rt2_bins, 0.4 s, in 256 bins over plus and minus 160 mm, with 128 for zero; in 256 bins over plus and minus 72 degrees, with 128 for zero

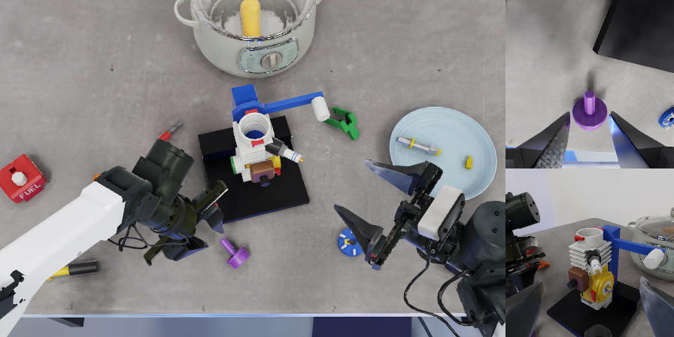R 263 -144 223, 61 78 -14, 78 -62 -6, 79. L 244 68 68, -1 -46 -89, 56 -74 37, 33. Camera 2 6 878, 41 -1 -91, -2 -100 0

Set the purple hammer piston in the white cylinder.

0 128 128 128 128 128 128 25 129 121 113 129 126 129 160
